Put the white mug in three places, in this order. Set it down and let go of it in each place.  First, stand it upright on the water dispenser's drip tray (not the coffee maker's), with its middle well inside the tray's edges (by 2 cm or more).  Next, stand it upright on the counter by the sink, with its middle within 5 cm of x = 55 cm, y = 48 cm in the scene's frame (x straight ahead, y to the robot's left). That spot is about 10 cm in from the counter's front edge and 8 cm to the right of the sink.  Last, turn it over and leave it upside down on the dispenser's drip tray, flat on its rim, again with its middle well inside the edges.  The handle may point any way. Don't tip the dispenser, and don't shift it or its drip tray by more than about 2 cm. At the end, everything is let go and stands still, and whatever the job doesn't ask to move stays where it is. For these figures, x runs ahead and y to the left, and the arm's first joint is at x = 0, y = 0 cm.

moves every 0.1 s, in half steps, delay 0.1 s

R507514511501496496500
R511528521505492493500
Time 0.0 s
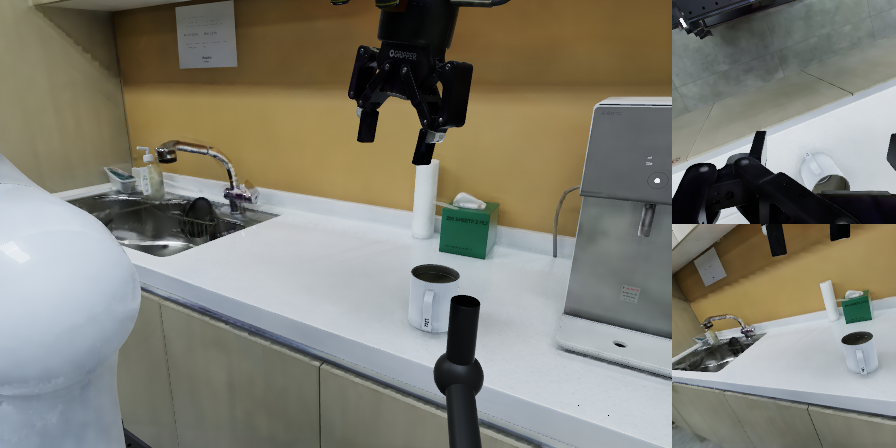C517 R516519377487599509442485580084e427451303

R529566549510478484500
R543598573515468478500
R552626591519460473500
R557640600520456469500
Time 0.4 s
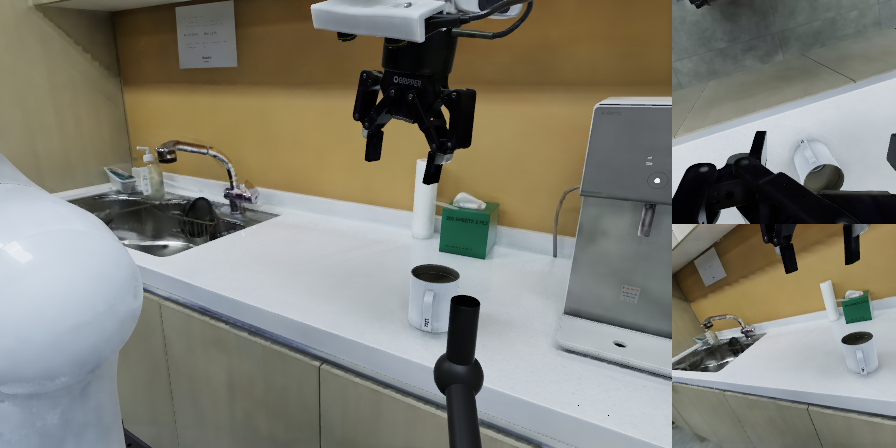C517 R519525382492599513435485575084e428451303

R560646603521454467500
R560644605522452468500
R558640602522454470500
R559634600521454472500
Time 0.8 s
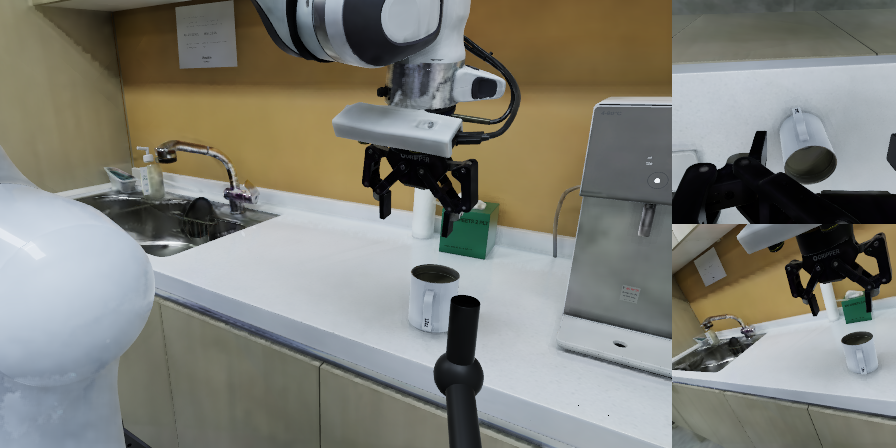C517 R529549399506597524417492555084e439448311

R551608581515464476500
R546582561511472481500
R533546538507484486500
R524516522505490491500
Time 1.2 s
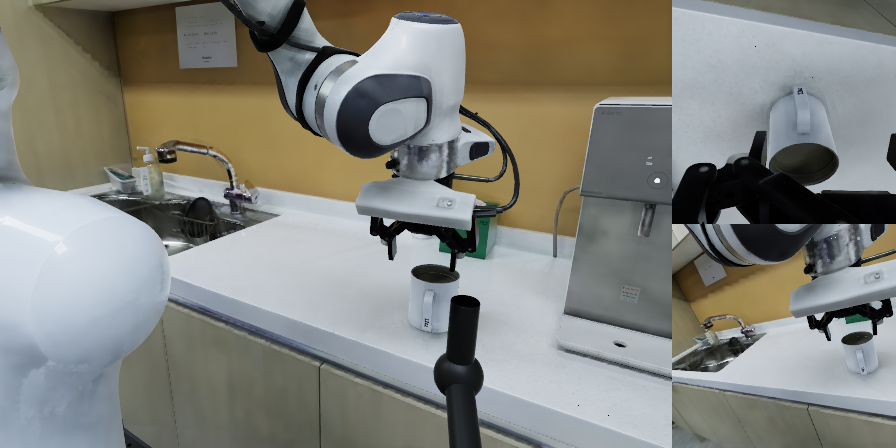C517 R534566410512594533408498539084e451446323

R517496513504496495500
R514488509503498497500
R512488509
R508490507
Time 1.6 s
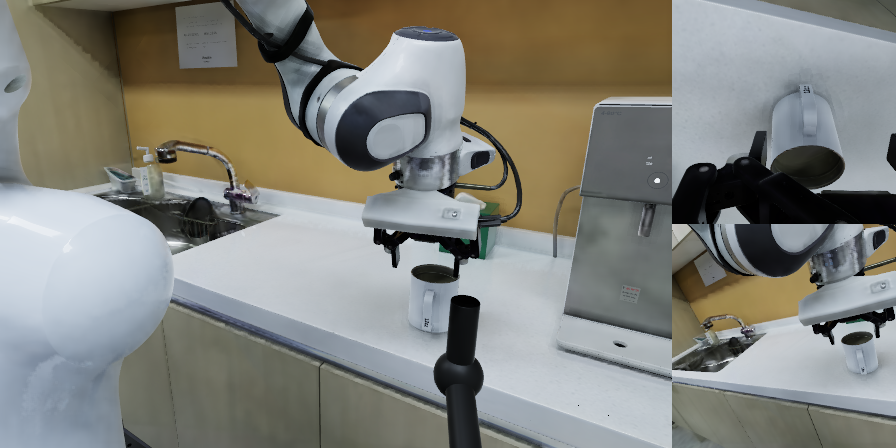C517 R536567412513593533407500537084e453446327

R506492507
R502496505
R501498504
hold
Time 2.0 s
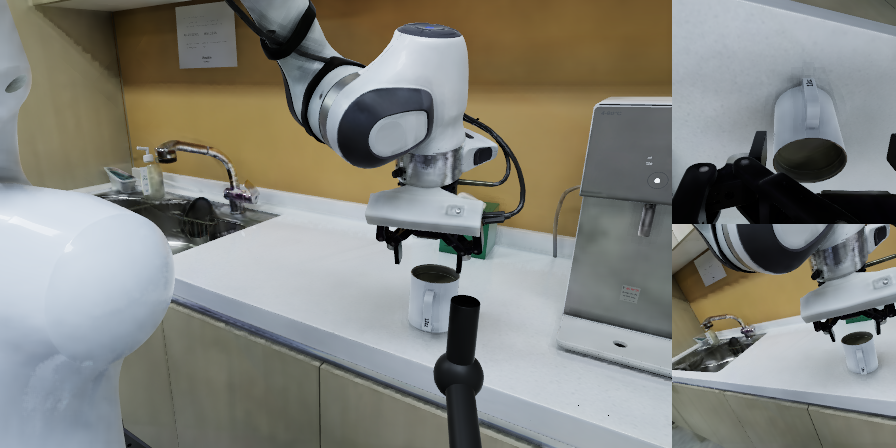C517 R537566412513593534407500536084e453446327

hold
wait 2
R503514503
R504528508
R508554518500498500493
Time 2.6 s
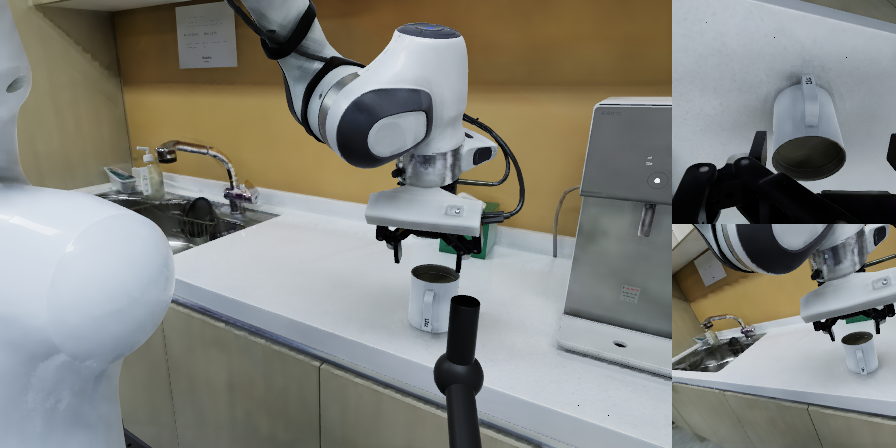C517 R537567413513593535407499536084e453447328

R512578526498498499493
R517594530496498499487
R522602534494498498492
R526596533494496498486
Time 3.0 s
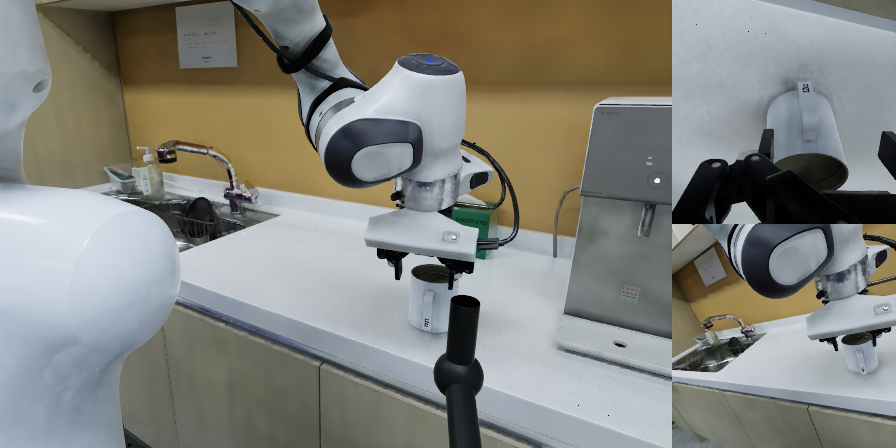C517 R537576416512592537407498536072e457448337

R527588531495496496492
R524568528495498496486
R520550522497498497492
R513530516496498499494
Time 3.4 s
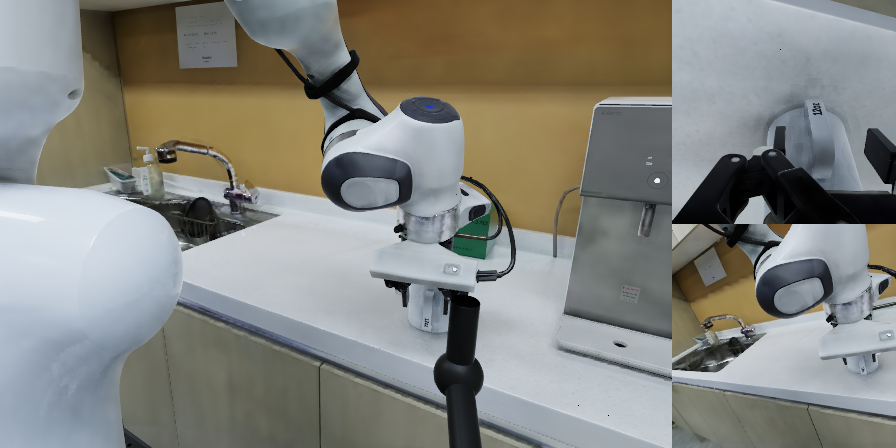C517 R539587420512592536406499535055e460452351

R512514509
R509506505
R505502504
hold
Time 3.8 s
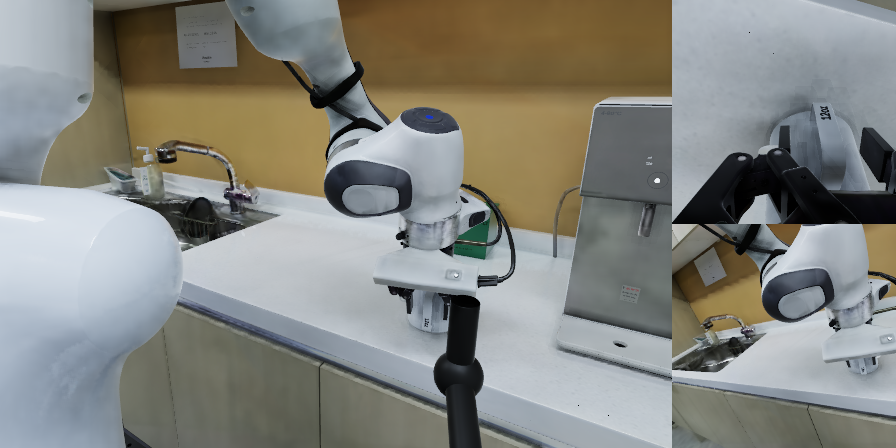C517 R540590421513593535406500534052e461453356

hold
hold
hold
hold
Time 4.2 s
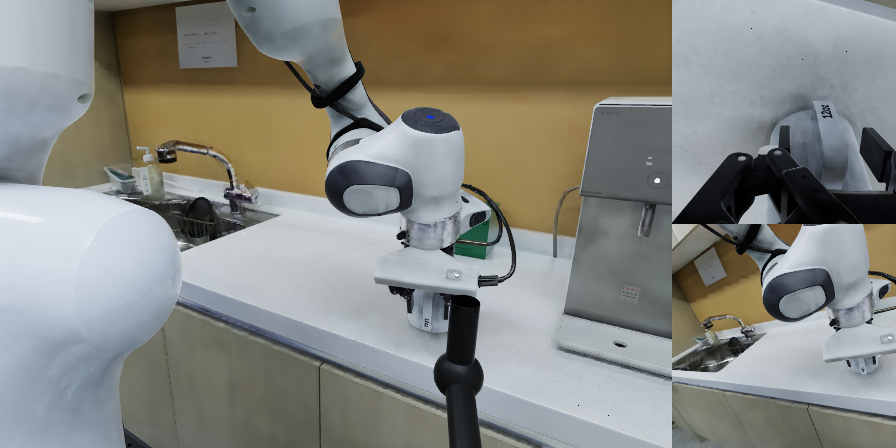C517 R540590421513593535406500534052e461453356

hold
hold
hold
hold
R498500499500500500460
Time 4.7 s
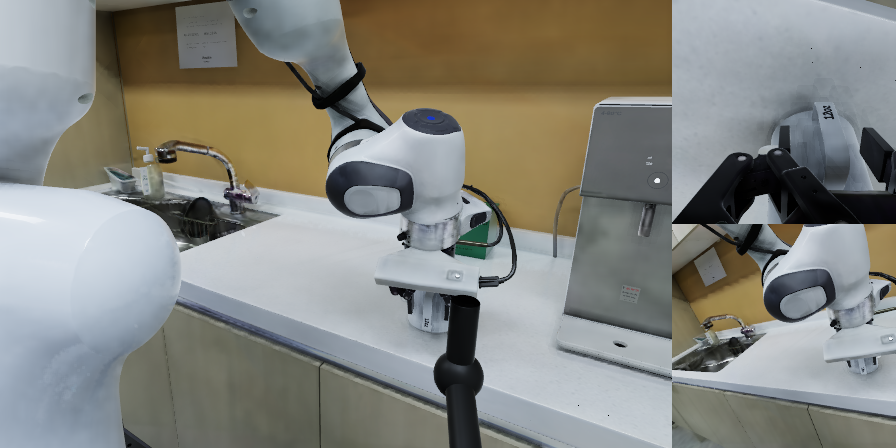C517 R541590421513593535406500534052e462454356

R498500499500500500460
R498500499500500500460
R498500499500500500461
R498500499500500500471
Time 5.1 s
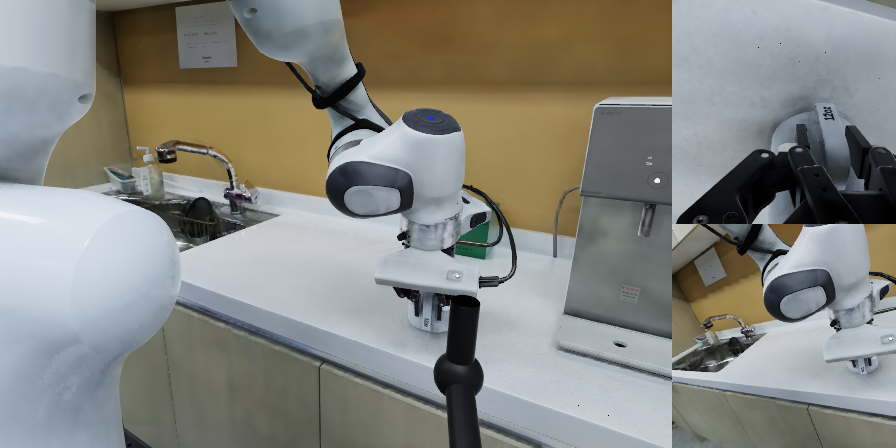C517 R541590421513593535406500534029e462454356

R498500499500500500481
R498500499500500500487
R498500499500500500487
R498500499500500500487
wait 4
R499488497
R501478496
R504450495
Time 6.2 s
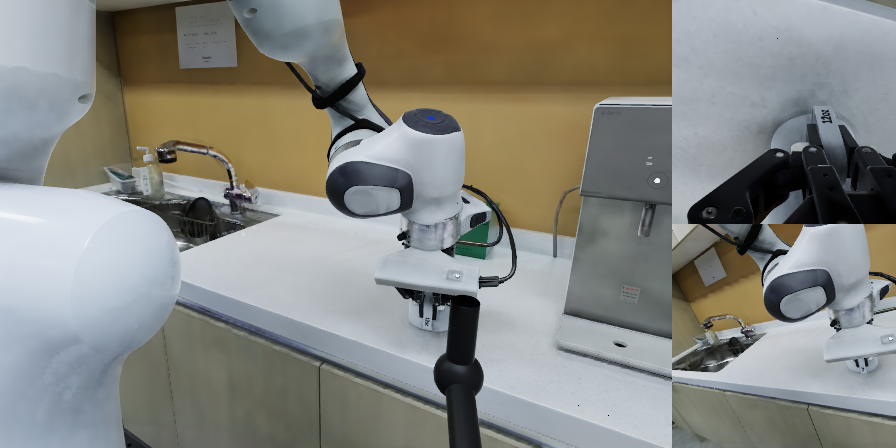C517 R541590421513593535406500534014e462454356

R507422492
R505408493
R496406494507504505490
R489430496507504505490
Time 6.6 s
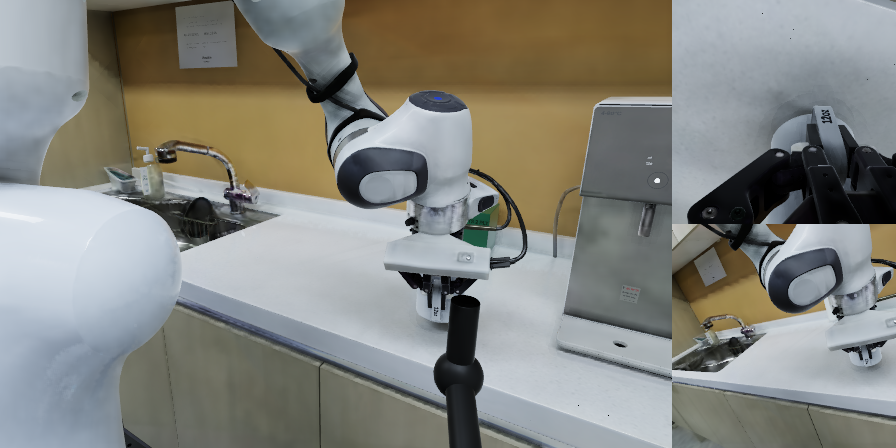C517 R544584421514593533406503533014e461452352

R484454496507504505490
R484474498505504504490
R485484499
R487486500
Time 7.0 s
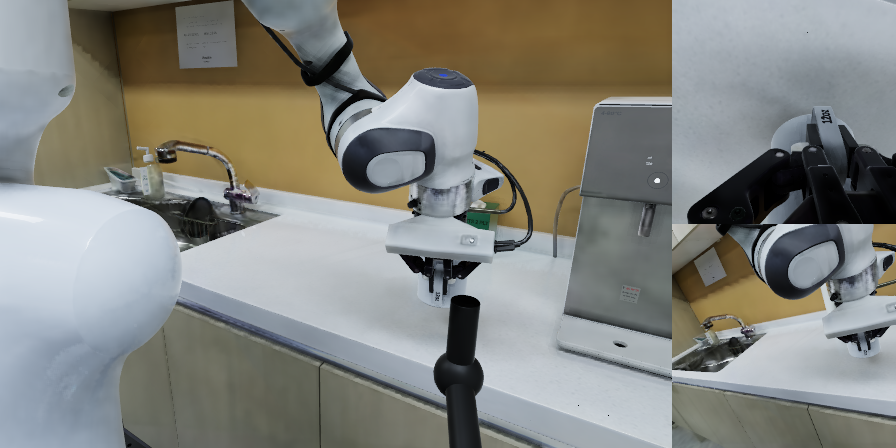C517 R543578420514593535406501533014e460450346

R490484503
R491484501
R493486502
R496492499
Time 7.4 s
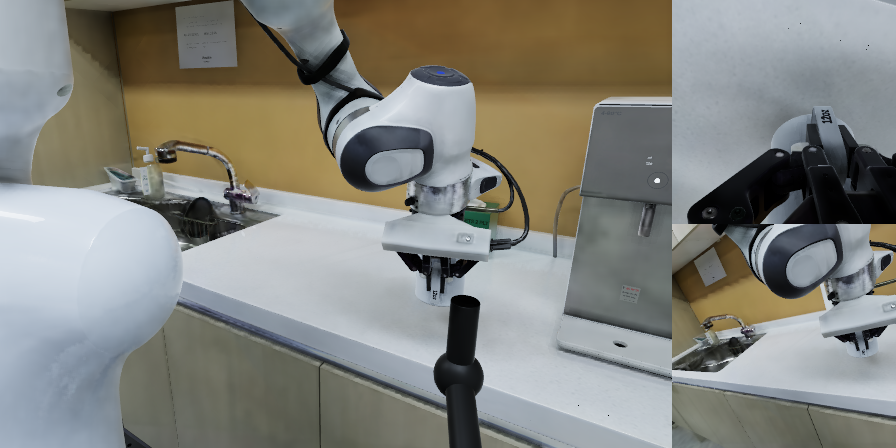C517 R542577420513593535406500535014e459449345

R498496499
hold
hold
R502504501
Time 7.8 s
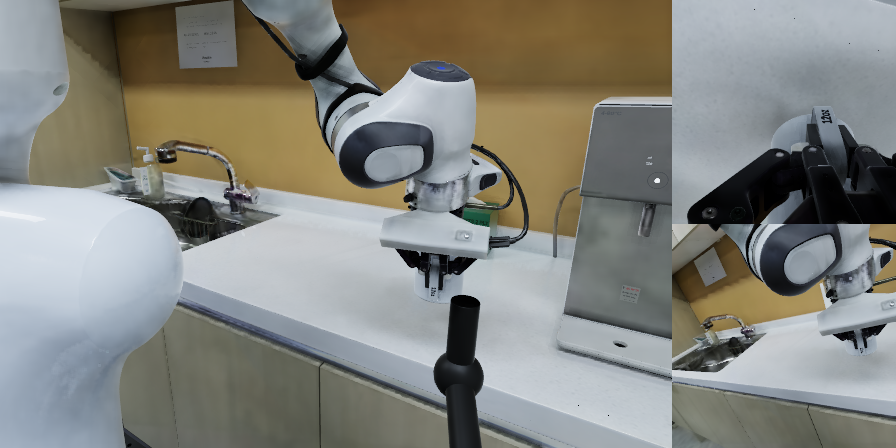C517 R542576420513593536406499535014e459449343

R502504501
R504504501
R504502501
R504502501
R504502501
R504502501
R504502501
R504502501
R504502501
R504502501
R504502501
R504500501
R504500501
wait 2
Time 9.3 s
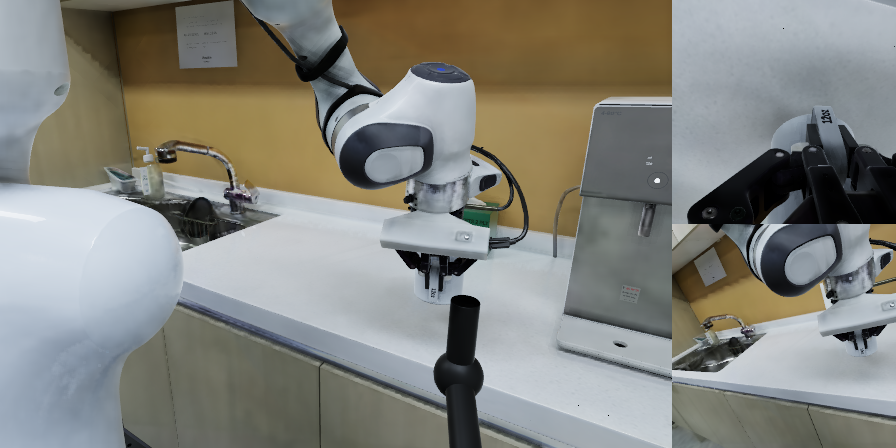C517 R542576420513593535406500535014e459449343

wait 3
R517500494500504500490
R535500487500510500490
R579500469500524500490
R617500453500538500490
R649500442499548502490
